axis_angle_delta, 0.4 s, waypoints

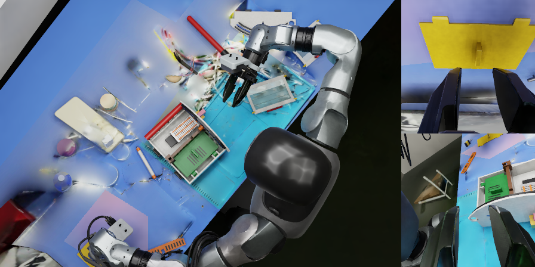R 214 -111 189, -8 94 -32, 86 -10 -51, 26. L 284 403 50, 4 36 -93, -99 15 1, 29. Camera 130 154 1206, 10 -15 -98, -84 -55 0

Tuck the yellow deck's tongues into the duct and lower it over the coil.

right position: 0.0 0.0 0.0
left position: 0.0 0.2 0.1; rotation: 0.31 -0.20 0.93 0.5; gripper: 2.9
